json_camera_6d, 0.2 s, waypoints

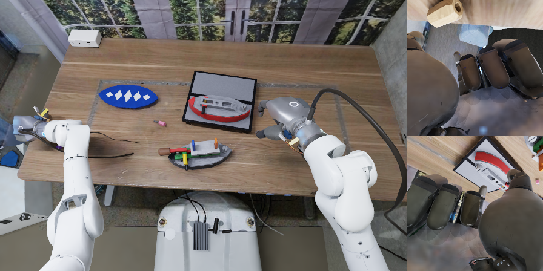R 166 -32 679, -12 27 95, -22 93 -30, 43, tips -71 -138 228, -69 -192 229, -31 -144 132, -12 -150 119, 3 -158 114. L -644 -72 917, -24 -16 96, -91 38 -16, 54, tips -74 133 223, -74 200 224, -29 146 128, -12 151 120, 5 160 111. Camera 855, -2 -42 -91
{"right": {"position": [0.166, -0.032, 0.679], "rotation": [0.967, 0.249, 0.054, -0.223, 0.929, -0.297], "gripper": 0.043, "thumb": [-0.071, -0.138, 0.228], "index": [-0.069, -0.192, 0.229], "middle": [-0.031, -0.144, 0.132], "ring": [-0.012, -0.150, 0.119], "little": [0.003, -0.158, 0.114]}, "left": {"position": [-0.644, -0.072, 0.917], "rotation": [0.336, 0.911, 0.238, -0.911, 0.379, -0.163], "gripper": 0.054, "thumb": [-0.074, 0.133, 0.223], "index": [-0.074, 0.200, 0.224], "middle": [-0.029, 0.146, 0.128], "ring": [-0.012, 0.151, 0.120], "little": [0.005, 0.160, 0.111]}}

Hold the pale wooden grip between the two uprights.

{"right": {"position": [0.166, -0.032, 0.679], "rotation": [0.967, 0.249, 0.053, -0.223, 0.929, -0.297], "gripper": 0.044, "thumb": [-0.070, -0.138, 0.228], "index": [-0.069, -0.192, 0.229], "middle": [-0.031, -0.144, 0.132], "ring": [-0.012, -0.150, 0.120], "little": [0.003, -0.158, 0.114]}, "left": {"position": [-0.642, -0.066, 0.928], "rotation": [0.330, 0.912, 0.245, -0.914, 0.374, -0.158], "gripper": 0.048, "thumb": [-0.073, 0.136, 0.223], "index": [-0.072, 0.197, 0.224], "middle": [-0.029, 0.146, 0.128], "ring": [-0.012, 0.151, 0.121], "little": [0.005, 0.160, 0.111]}}
